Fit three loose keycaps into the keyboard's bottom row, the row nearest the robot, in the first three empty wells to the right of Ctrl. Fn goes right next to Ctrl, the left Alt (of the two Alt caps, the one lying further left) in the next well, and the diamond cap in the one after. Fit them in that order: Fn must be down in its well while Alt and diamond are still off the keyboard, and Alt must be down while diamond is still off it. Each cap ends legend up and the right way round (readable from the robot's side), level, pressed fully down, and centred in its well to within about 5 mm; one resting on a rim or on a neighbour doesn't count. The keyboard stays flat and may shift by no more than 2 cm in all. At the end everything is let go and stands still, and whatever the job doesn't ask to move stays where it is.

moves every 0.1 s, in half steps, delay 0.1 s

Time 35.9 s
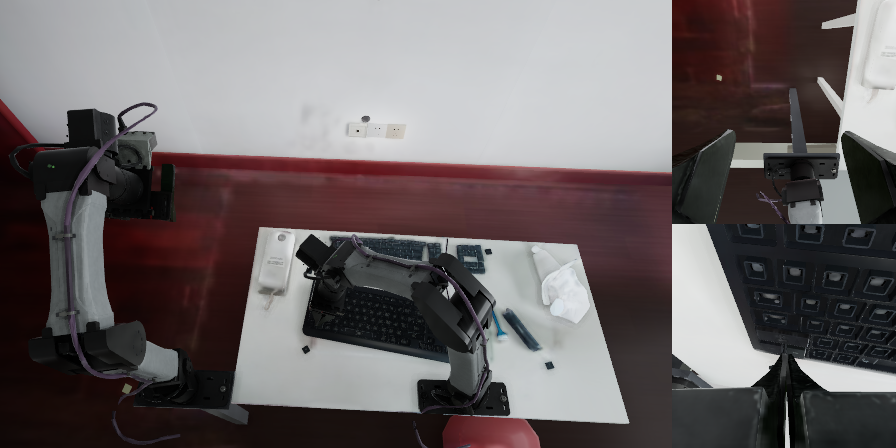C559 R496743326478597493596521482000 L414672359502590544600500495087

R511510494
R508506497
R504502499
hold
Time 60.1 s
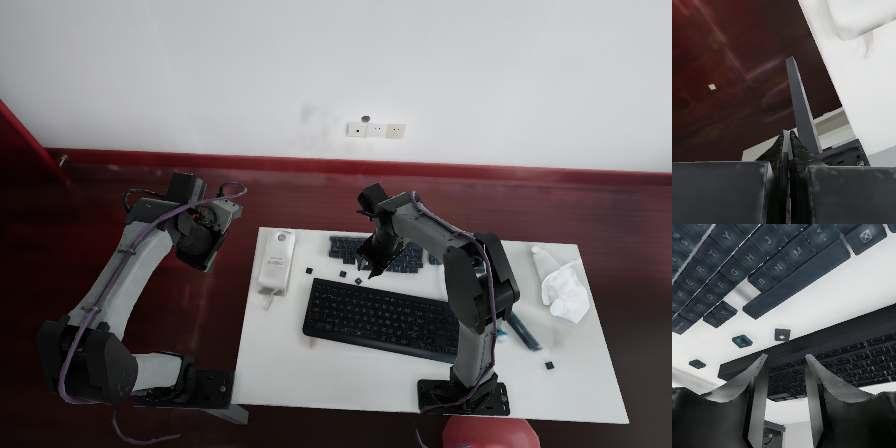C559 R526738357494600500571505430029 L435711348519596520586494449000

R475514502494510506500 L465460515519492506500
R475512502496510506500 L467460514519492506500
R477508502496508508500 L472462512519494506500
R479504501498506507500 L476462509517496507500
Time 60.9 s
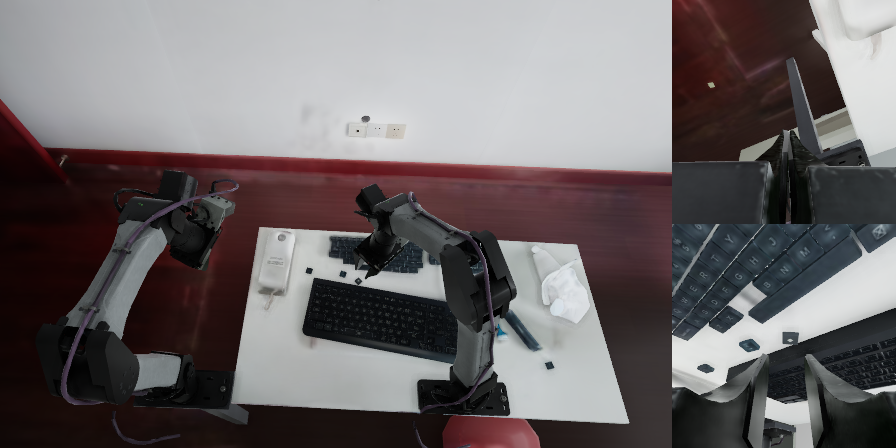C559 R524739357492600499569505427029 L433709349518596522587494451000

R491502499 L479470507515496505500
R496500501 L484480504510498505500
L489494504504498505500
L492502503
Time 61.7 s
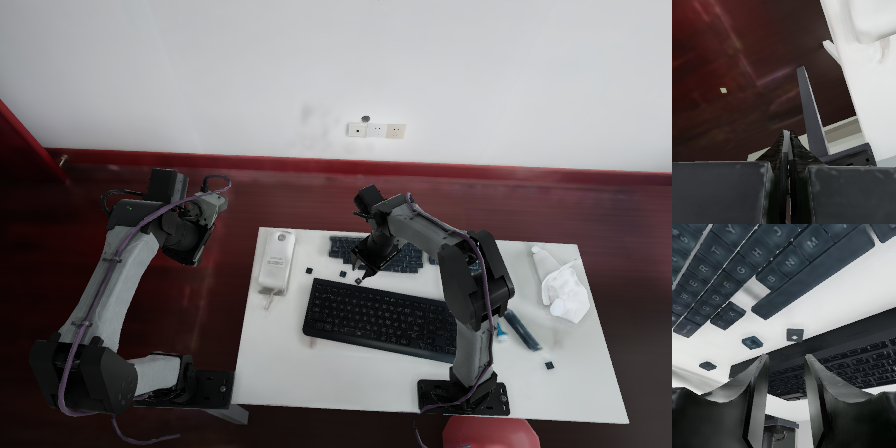C559 R522740357491600499568505427029 L431705350516594529588500453000

hold
R498504501500502500493
R494506500500502500493
R495514498497502499495
R497518497
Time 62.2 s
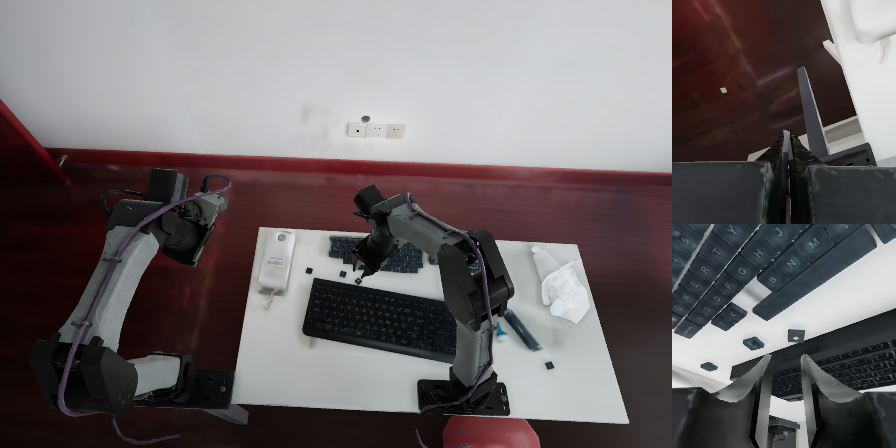C559 R522741357491600498567505426023 L431705350516594529588500453000

R501522496495502498500
R502520495494502496500
R504518492494500496500
R504516492496500495500
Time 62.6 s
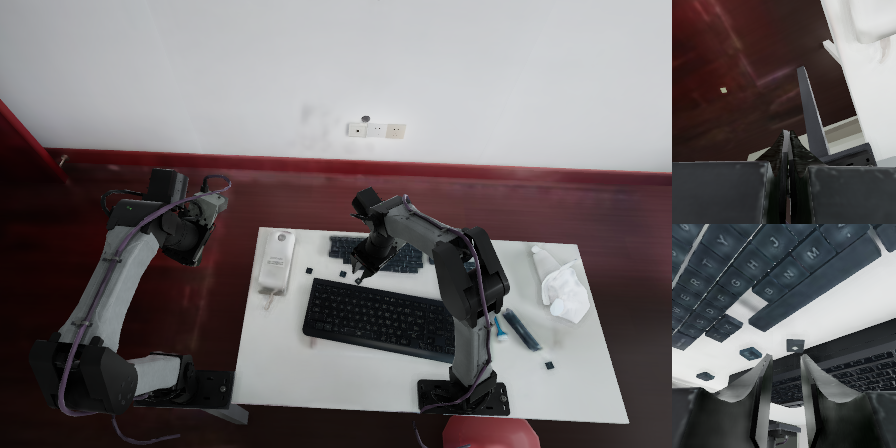C559 R522744356492600496567502426023 L431705350516594529588500453000

R504516492496500495500
R504514492
R504512494
R504510494
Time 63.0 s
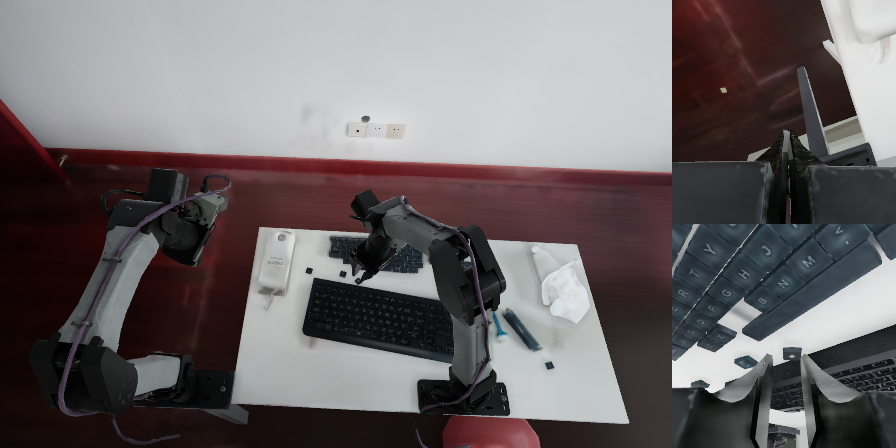C559 R522745356493600494567501426023 L431705350516594529588500453000

R504508494
R504508494
R506508492
R506508492
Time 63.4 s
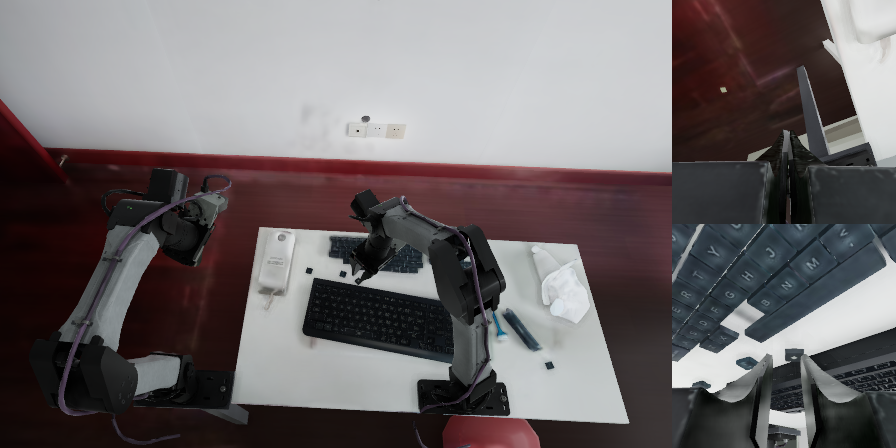C559 R522745356493600495567501426023 L431705350516594529588500453000

R506508492
R508508493
R508508493
R506506494
R505504496
R505504496
R505504496
R503504497
R503502497
R503502497
R503502497
R503502497
R503502497
R503502497
R507504495
R509506495
R509506495
R509506495
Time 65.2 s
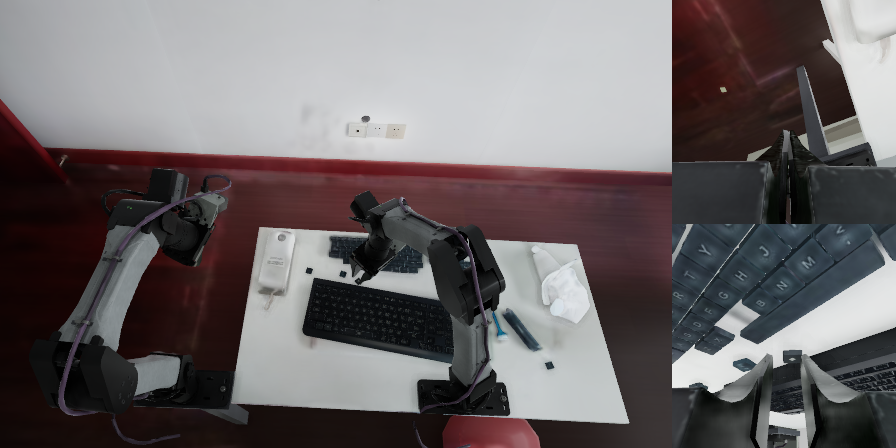C559 R522746356493600495567501426023 L431705350516594529588500453000

R509506495
R509506495
R509506495
R509506495
R509506495
R509506495
R508504497
R502498506
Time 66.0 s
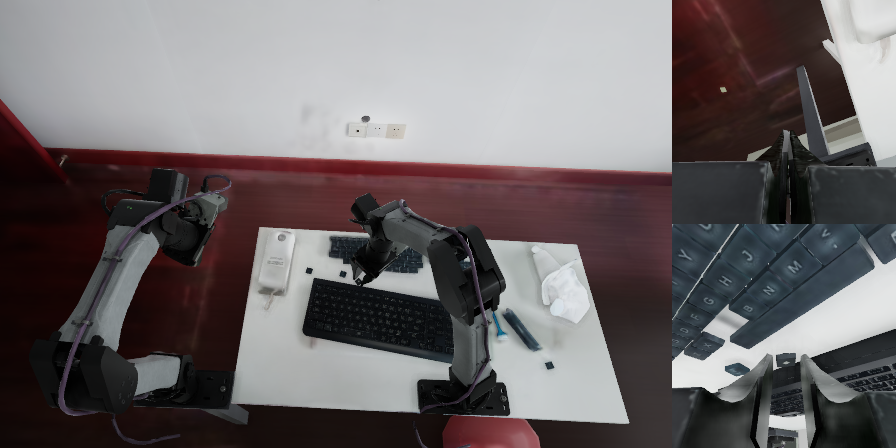C559 R523747354494600493567499426022 L431705350516594529588500453000

R502496506
R499494504
R499494504
R499494503
R499494504
R499494503
R497494503
R497496503
R499496503
R499496503
R499496503
R499496503
R499496503
hold
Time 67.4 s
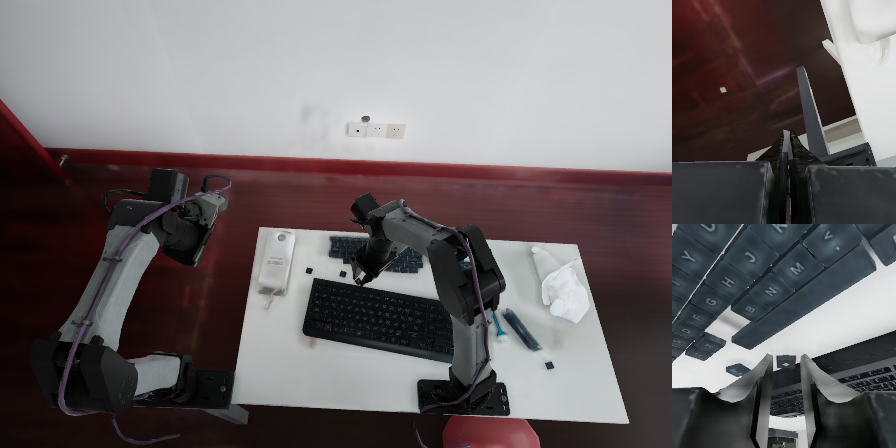C559 R523747355494600494567500426022 L431705350516594529588500453000

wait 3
R500496500
R503494501
R501494502
R501496502
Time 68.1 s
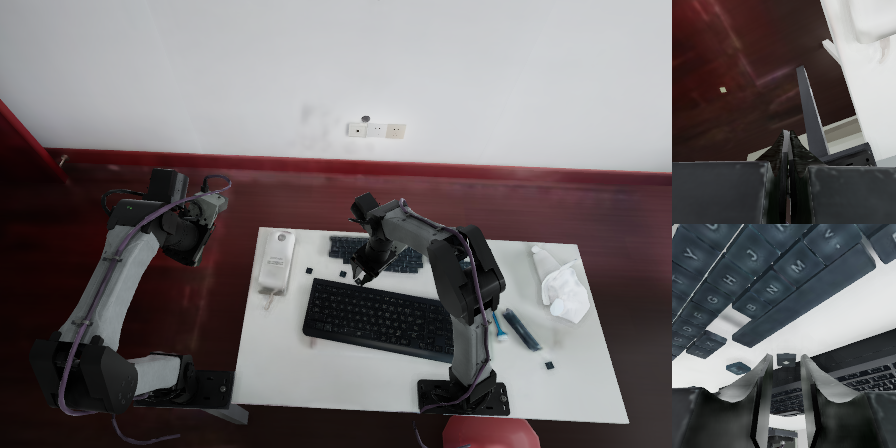C559 R523746355494600494567499426022 L431705350516594529588500453000

hold
hold
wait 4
R501498502498500501487
R501498502498500501487
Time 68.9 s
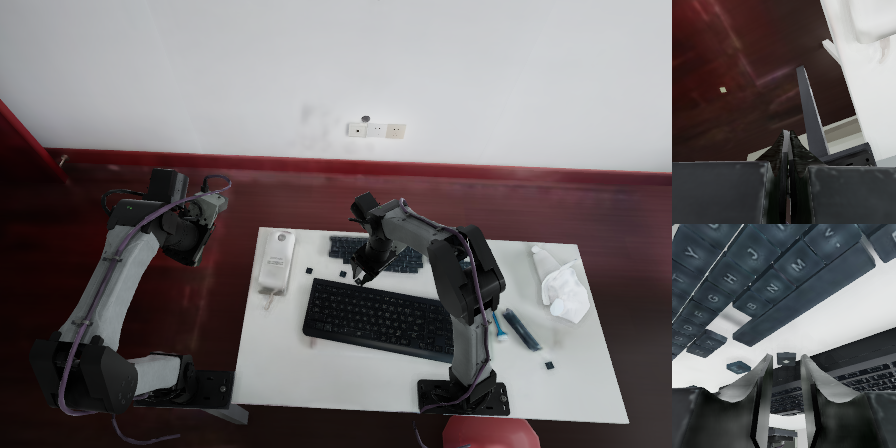C559 R523746355494600493568499426017 L431705350516594529588500453000

R501498502500500500493
hold
R501504497
R503504497
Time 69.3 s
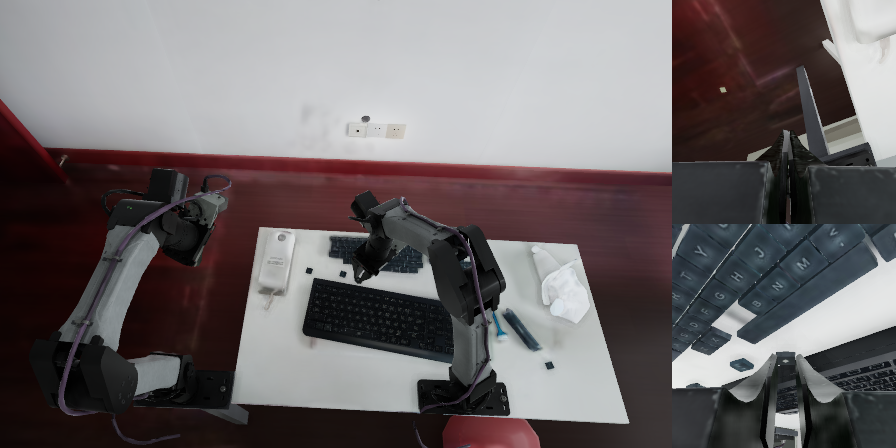C559 R523746355494600494568500426014 L431705350516594529588500453000

R503498497497500499505
R503492497
R503474497
R501458502
R497440497501494504500
R494426489503488508500
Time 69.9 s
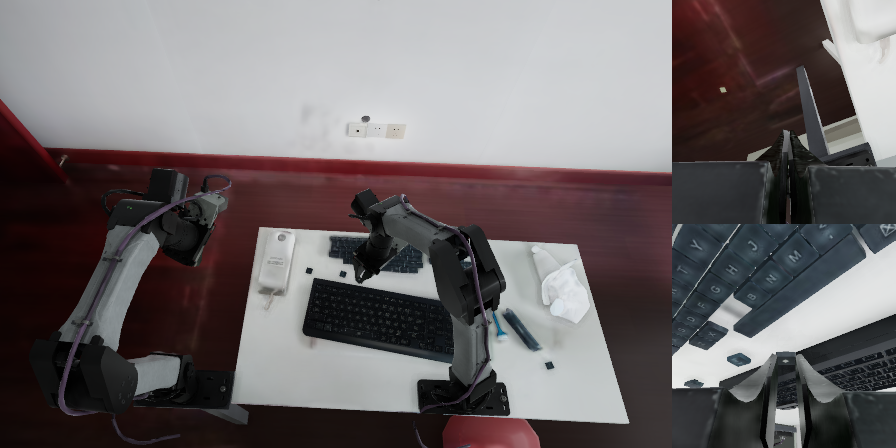C559 R523743355495600492568497427014 L431705350516594529588500453000

R483422470504476511500
R472422457506468517500
R456438437506460521500
R443458418502454525500
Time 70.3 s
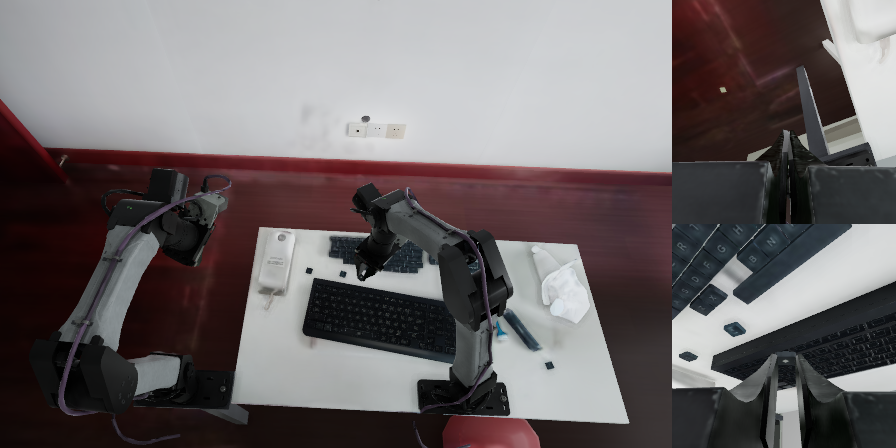C559 R521734350492599494578502437014 L431705350516594529588500453000

R452476426499464520500
R452490426499466520500
R447496430502466523500
R447494434504468524500
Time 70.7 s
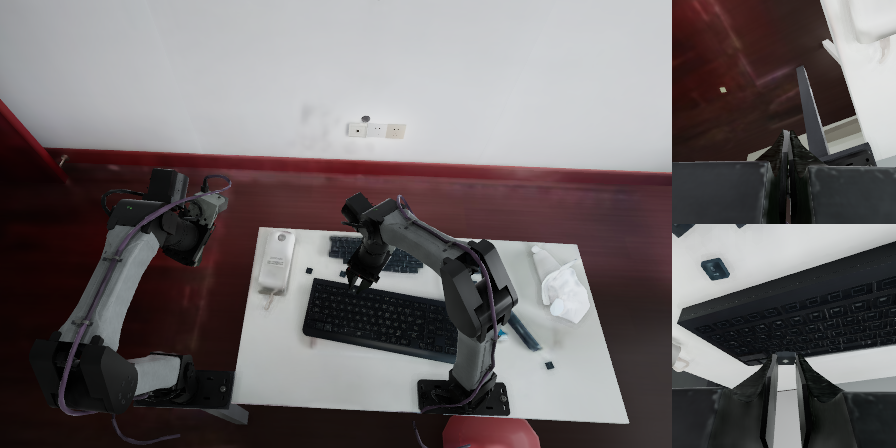C559 R518734340490599489586503450014 L431705350516594529588500453000

R439496437508464527500
R441498447508466529500
R445500452508468527500
R450504461507472525500
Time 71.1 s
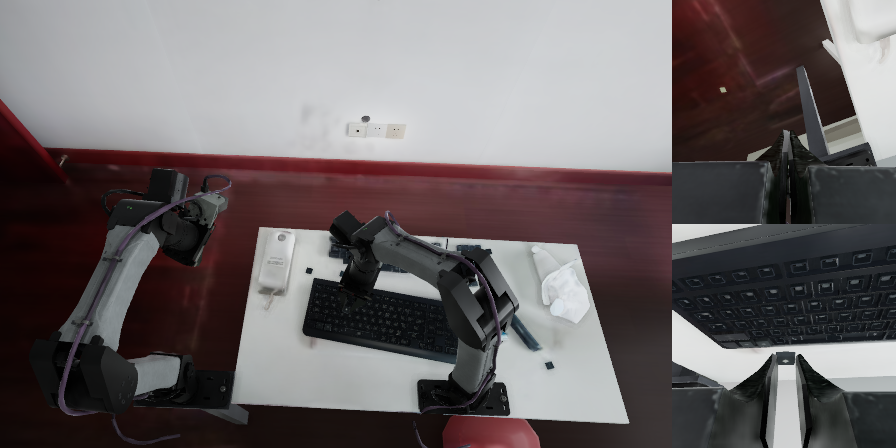C559 R512736330486598486594509466014 L431705350516594529588500453000

R455504469507476525500
R461504474506478523500
R464502477506482521500
R467496484505486520500
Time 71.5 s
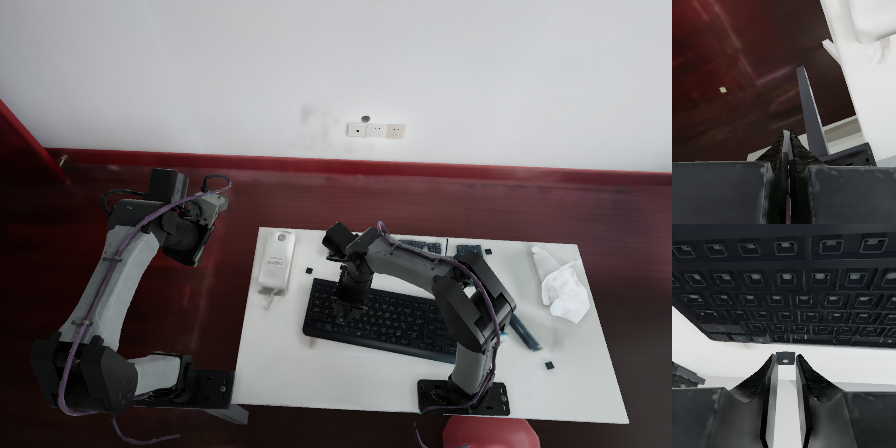C559 R510739327483597485596512474014 L431705350516594529588500453000

R470498487504488516500
R474502488503490514500
R476508485501488515500
R478510485500488513500
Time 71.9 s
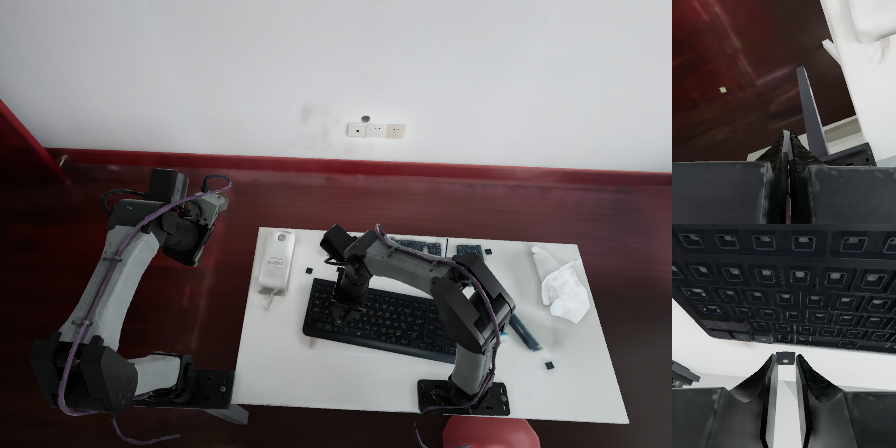C559 R509739326482597486596515478014 L431705350516594529588500453000

R479512484500490511500
R480514486499492509500
R482514485496494508500
R482512485496496508500
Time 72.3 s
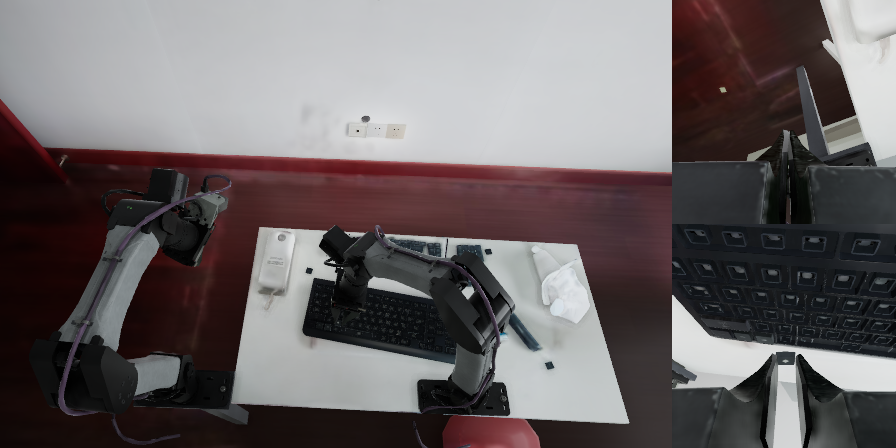C559 R508740326481597486597516480014 L431705350516594529588500453000

R482512485496496508500
R483510487496496508500
R483510487496496508500
R485510488498496507500
R490506491
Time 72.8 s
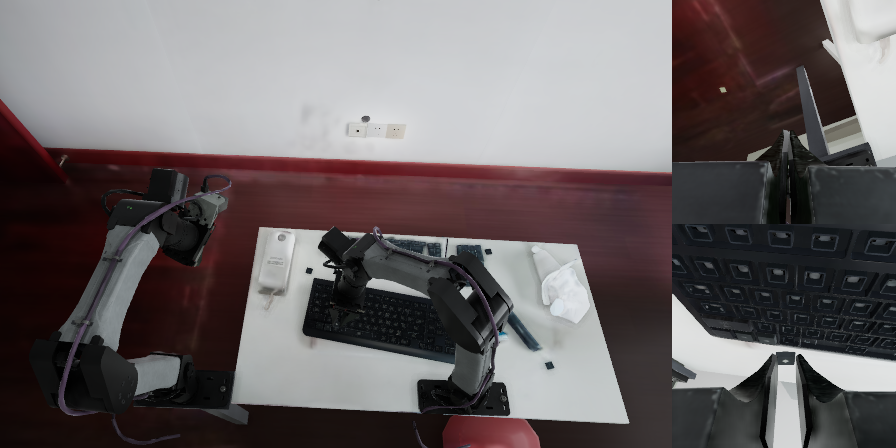C559 R507741325479597484597517481015 L431705350516594529588500453000

R495502498
R496498501
hold
hold
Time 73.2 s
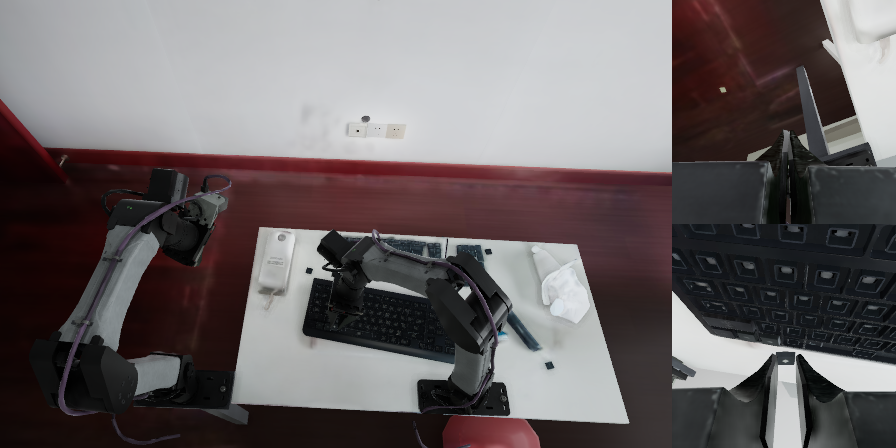C559 R506741324478596484596519481015 L431705350516594529588500453000

hold
R504504499499500498500
R506510498499500496500
R506510498
R508514497
R508514497498500494500
R508512497498500494500
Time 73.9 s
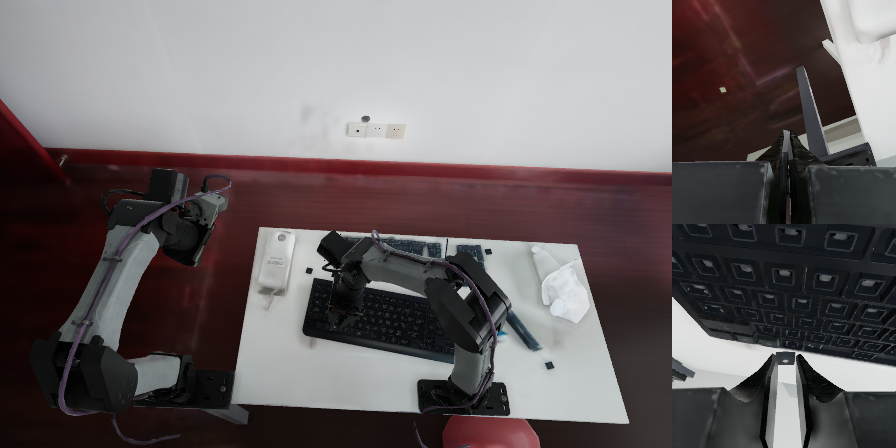C559 R506742324479596483597518481015 L431705350516594529588500453000

R506510500
R504506501
R504504501
R504504501
R504504501
R504504501
R504502501
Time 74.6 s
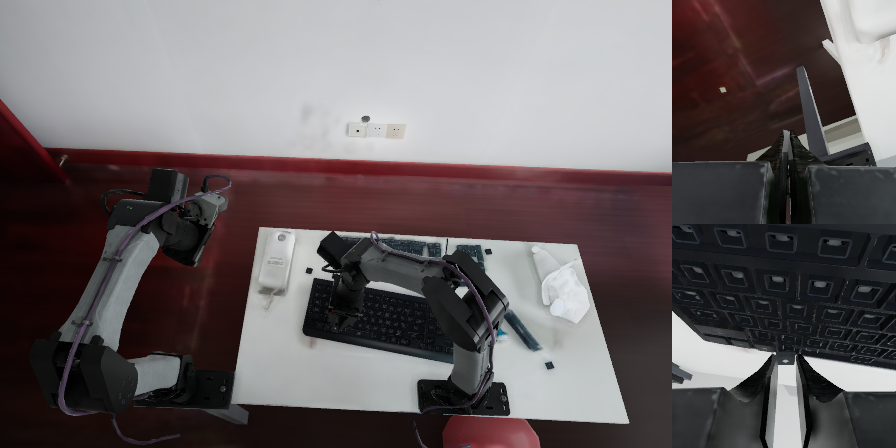C559 R507743323480596482597517481015 L431705350516594529588500453000

R504502501
R504500501
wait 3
R505502502
R506502504
R508502506
R509502507
R508502506
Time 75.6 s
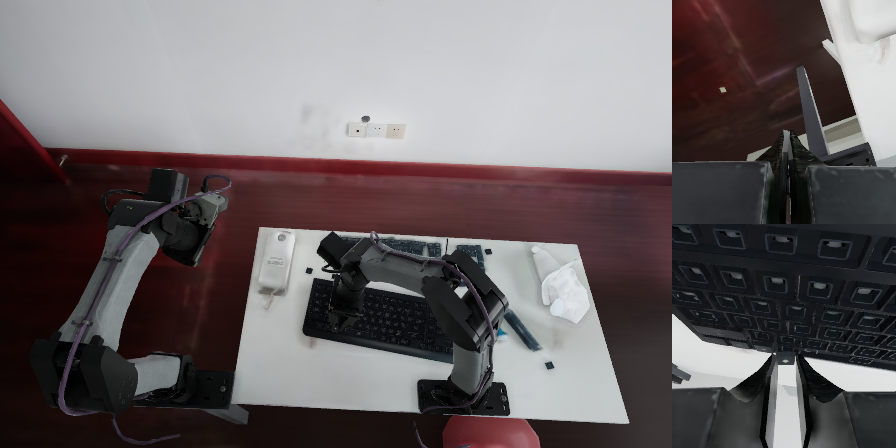C559 R507743323480596482597517482015 L431705350516594529588500453000

R508502506
R508502504
R506502504
R506502504
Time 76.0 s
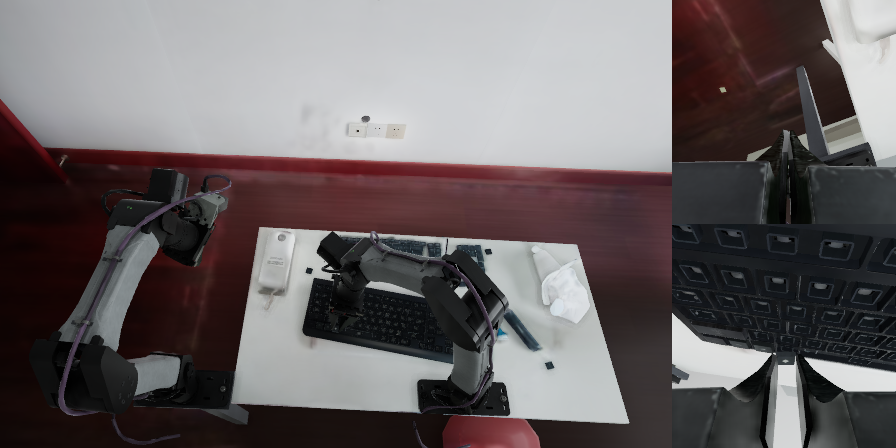C559 R507744323480596482597517483015 L431705350516594529588500453000

R506502504
R506500504
R506500504
R505500502
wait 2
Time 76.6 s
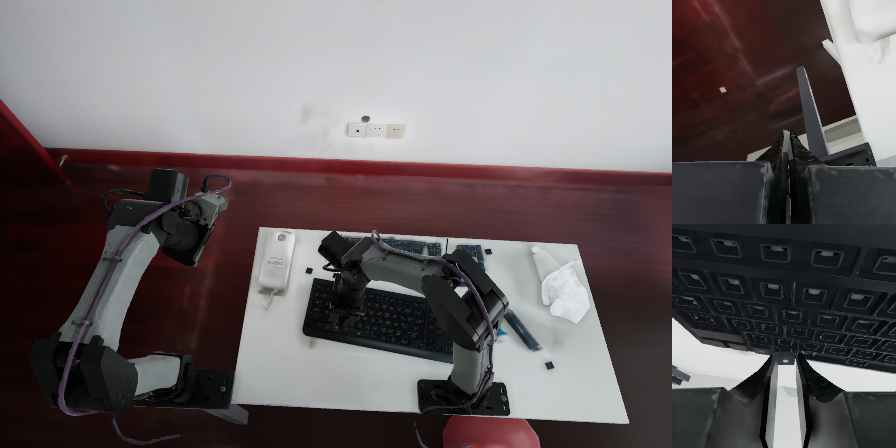C559 R507744324480596483597517482015 L431705350516594529588500453000

hold
R502502499
R502504499
R500504500
R499506498
R499506498499500498514
R499506498499500498505
R497500499501500502500
R494490500
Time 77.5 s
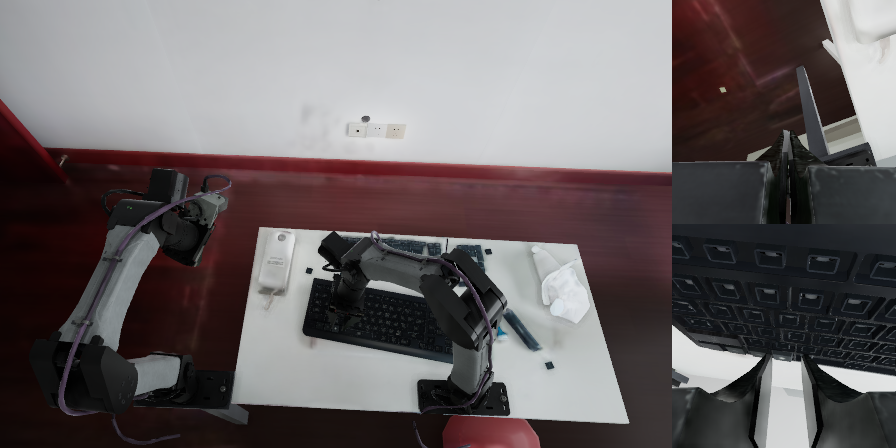C559 R508745324481596482597516482020 L431705350516594529588499453000

R489482498502500506500
R483474495503500508500
R484474497505500509500
R485474499505500509500
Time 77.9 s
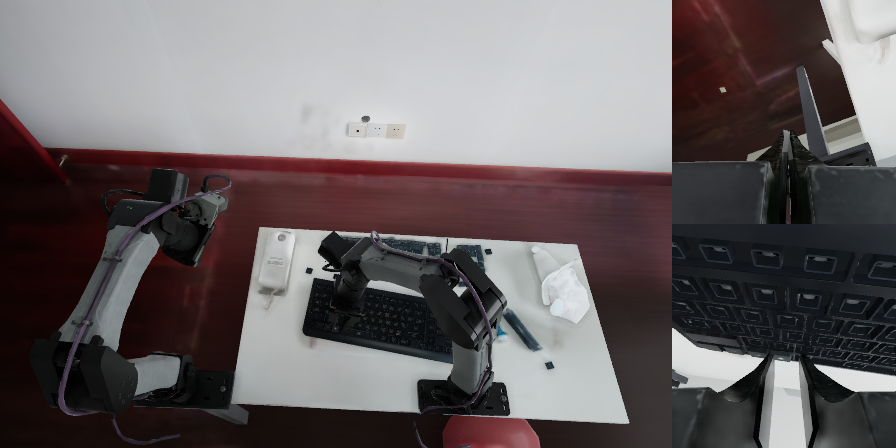C559 R508745324481596482597516482020 L431705350516594529588499453000

R485474501505500509480
R485476499505500507480
R485476499505500509493
R480478503506500511500
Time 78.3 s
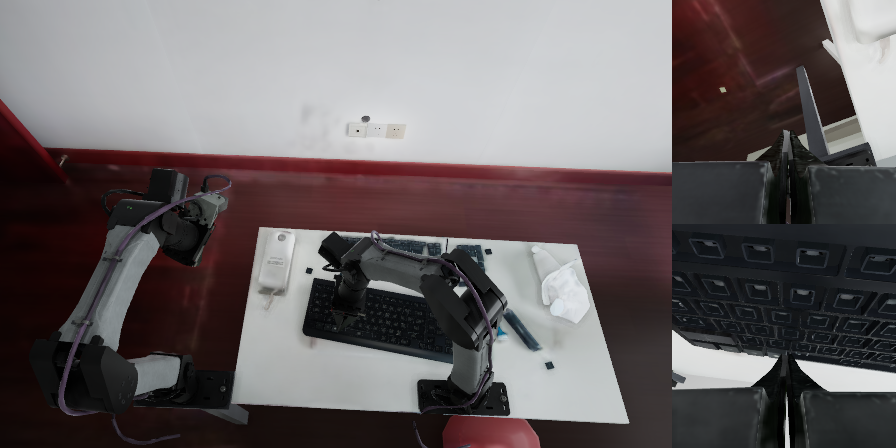C559 R508744323482597481597515482000 L431705350516594529588499453000

R480478505505502509500
R482482504505502509500
R484488504505502507500
R488494502
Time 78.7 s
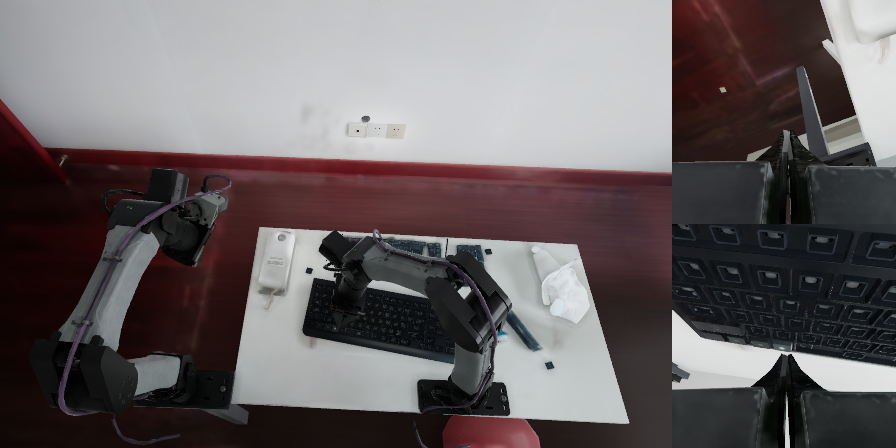C559 R507742324479596484597518482000 L431705350516594529588499453000

R490498501
R494500500
hold
hold
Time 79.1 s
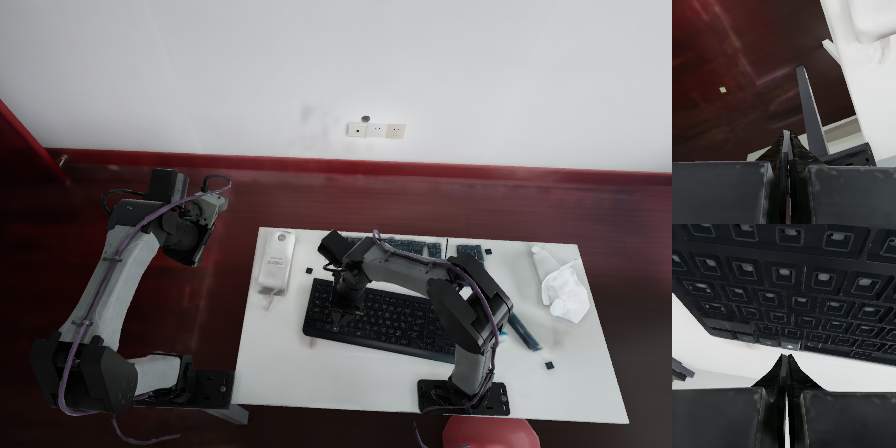C559 R506741324478596485596519482000 L431705350516594529588499453000

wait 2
R499504498499500503500
R499508498502500506500
R503514497499500503500
R507518495
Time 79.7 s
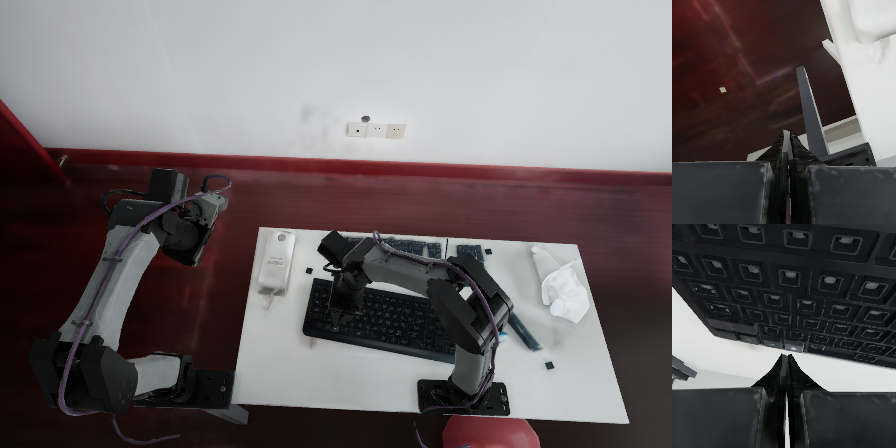C559 R506742324476596485596521482000 L431705350516594529588499453000

R504512499497500499500
R508514497
R509516497496500495500
R509516497496500495500
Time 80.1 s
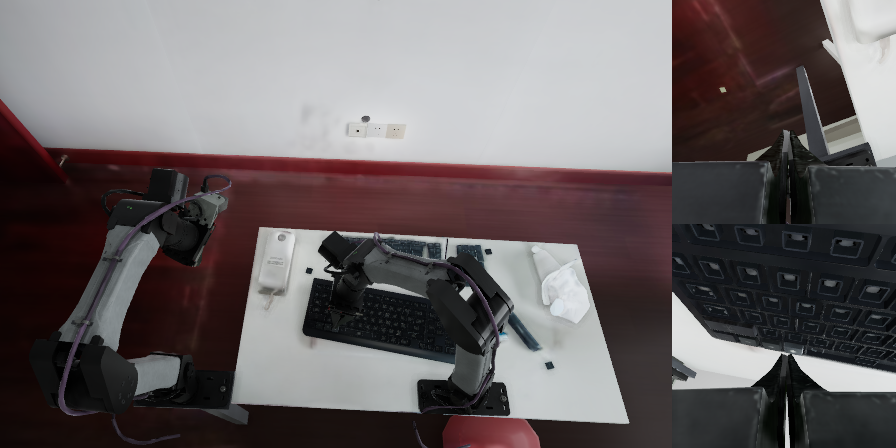C559 R506743324476596486596522482000 L431705350516594529588499453000

R509516495496500495500
R509516497496500495500
R509516497496500495500
R509516495496500495500
R509516495496500495500
R509516495496500495500
R509516497496500495500
R508514497
R506510498
R504506501
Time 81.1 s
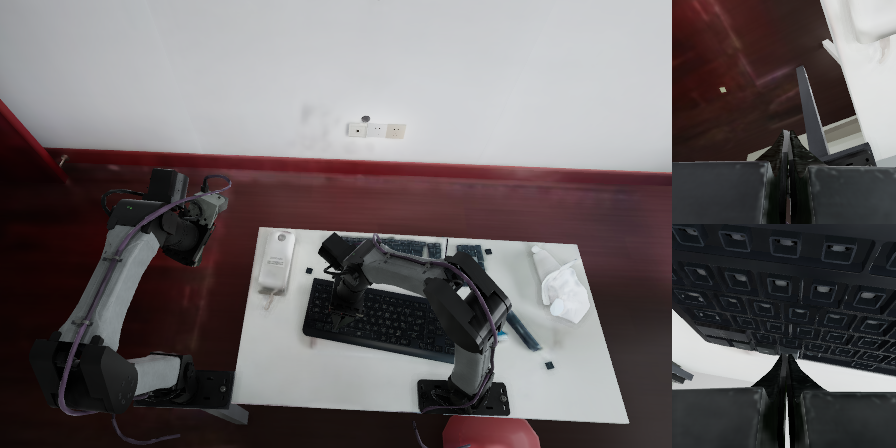C559 R506744324477596484596520482000 L431705350516594529588499453000

R503502501
hold
R502504499
R504506499
R504506499
R502506499
R502506499
R504506499
R502506499
R502506499
R504506499
R504506499
R504500499502500495530
R504494501504500492530
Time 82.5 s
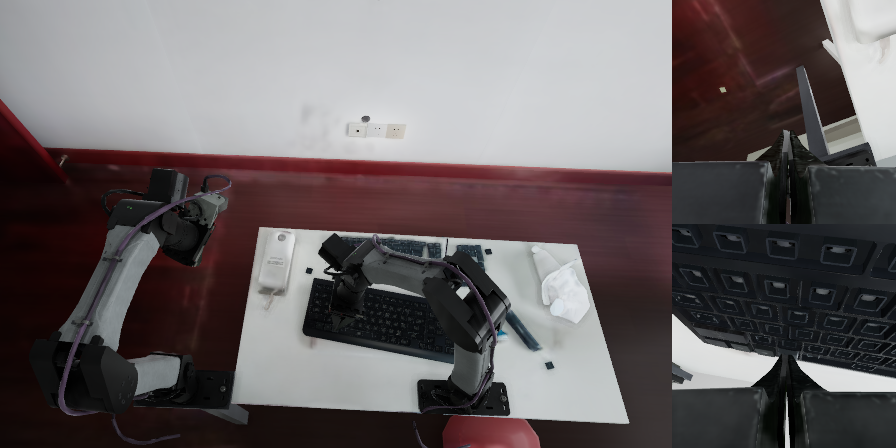C559 R506744323476596483596521481008 L431705350516594529588499453000

R513478500507500485521
R527468499511500473500
R540444499519502464500
R543420502523504464500
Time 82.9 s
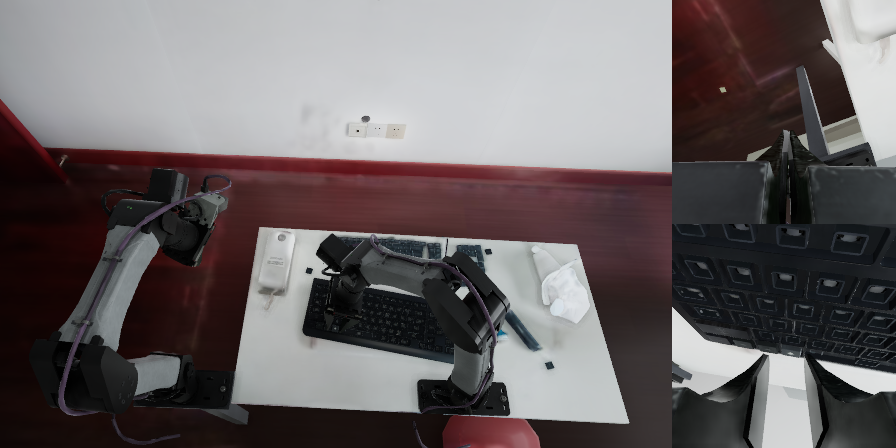C559 R507743322483597485597515483028 L431705350516594529588499453000

R545406507525504468500
R548402508526506472500
R543418506522506477500
R539434501517504481500
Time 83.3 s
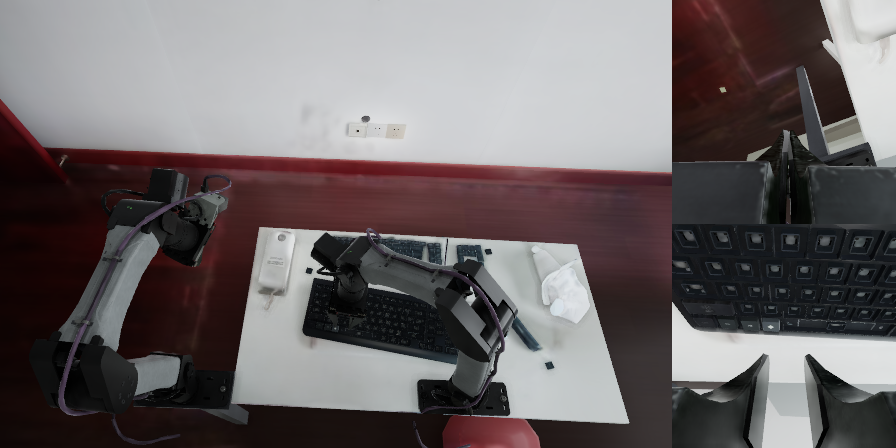C559 R512735323495600494599503483028 L431705350516594529588499453000

R528446501512504487500
R518452504511504494500
R508454506512502498500
R505454507511502500500
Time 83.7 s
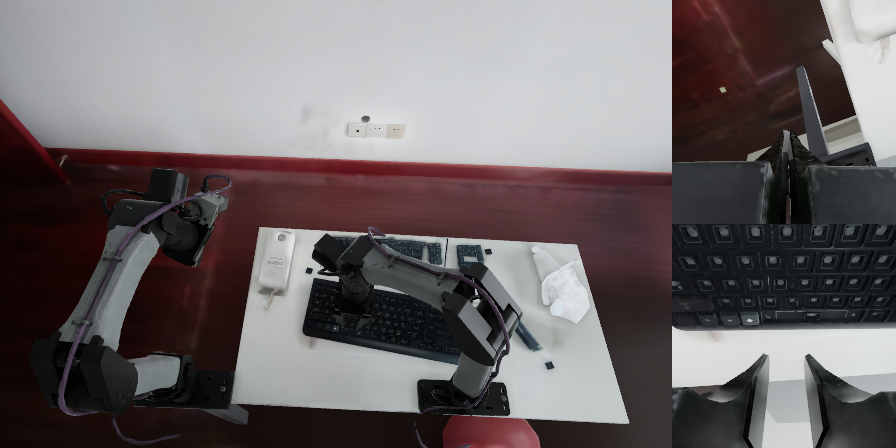C559 R515734322501600494598498483028 L431705350516594529588499453000

R503456508511502500500
R503456508511502500500
R502462506509502501500
R503476501
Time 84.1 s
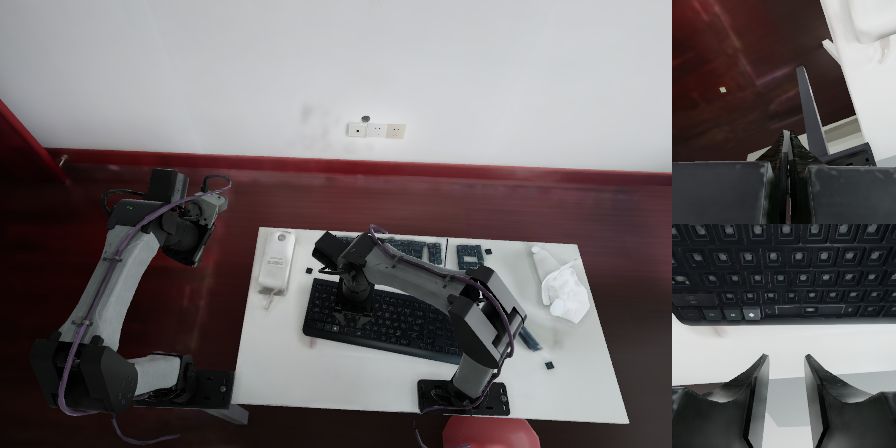C559 R515729323500600499598500482028 L431705350516594529588499453000

R504494499
R504502499
hold
R498504501
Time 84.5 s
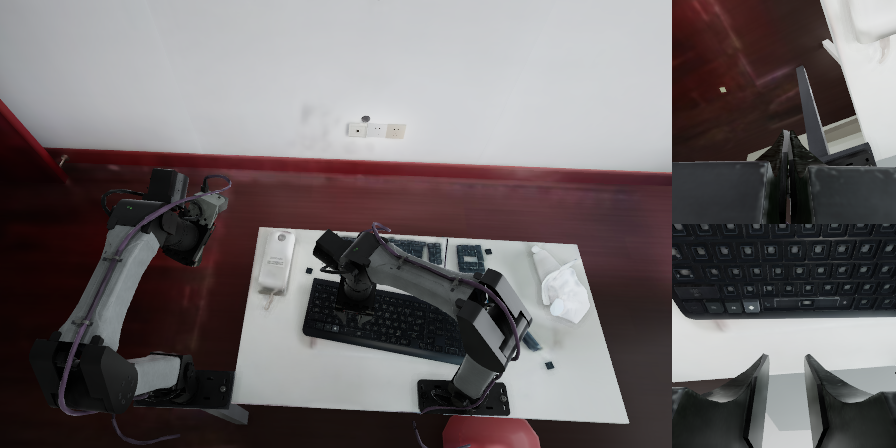C559 R516728323501600499598499482028 L431705350516594529588499453000

R496504501
R496504501
R496504501
R496504501
R496504501
R496504501
R496504501
R498502501
R498504501
R498502501
R498504501
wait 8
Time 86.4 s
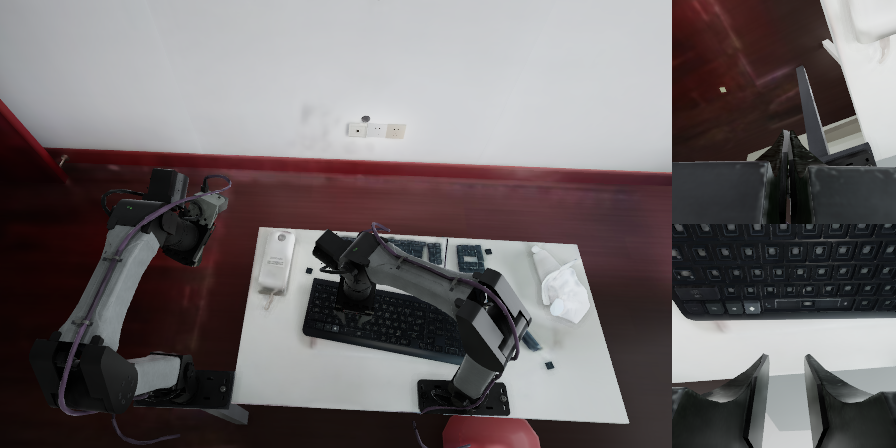C559 R515728323501600499598499482028 L431705350516594529588499453000

hold
hold
hold
hold
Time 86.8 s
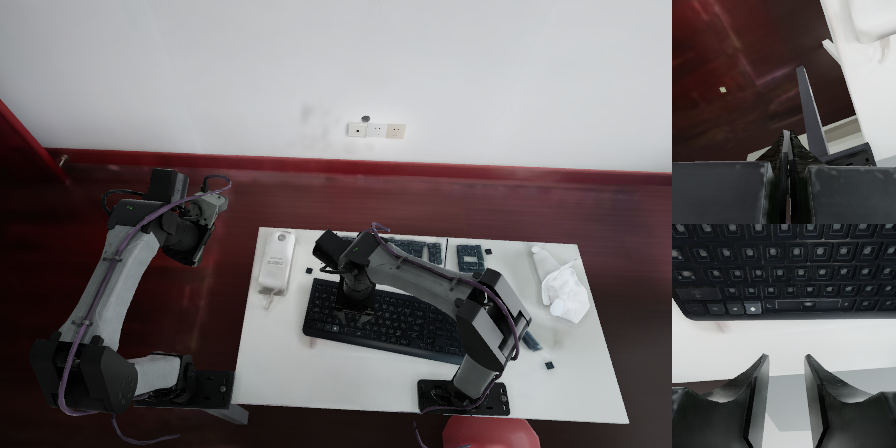C559 R515728323501600499598499482028 L431705350516594529588499453000

hold
hold
hold
hold
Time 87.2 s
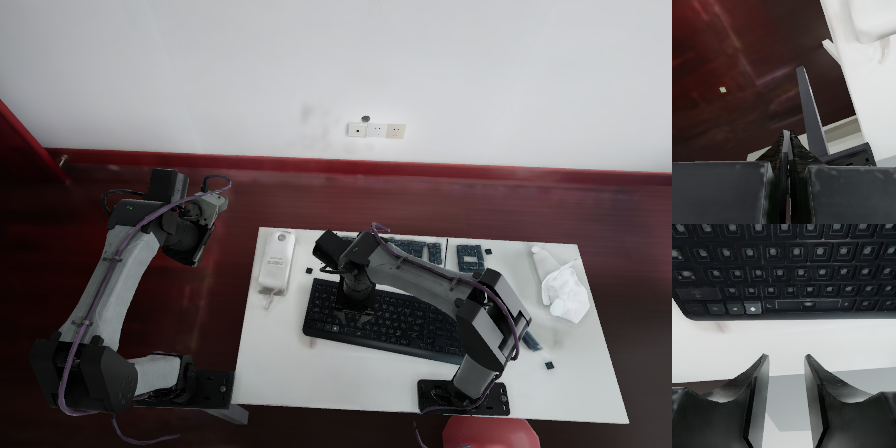C559 R515728323501600499598499482028 L431705350516594529588499453000

hold
hold
hold
hold
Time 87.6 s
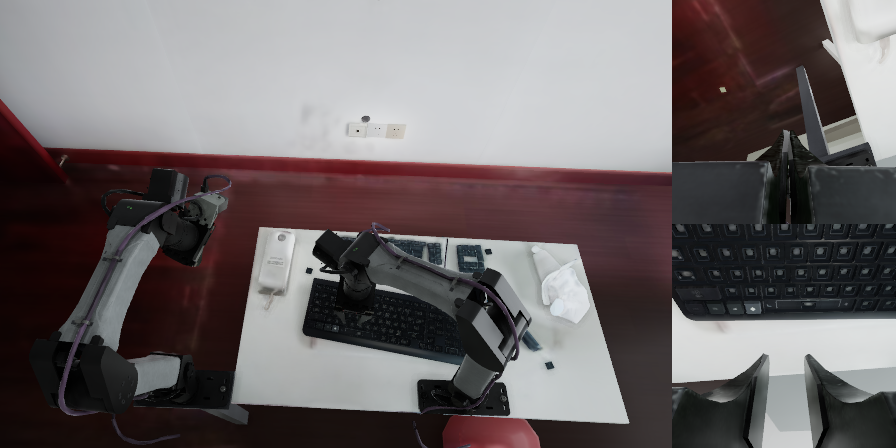C559 R515728323501600499598499482028 L431705350516594529588499453000

done
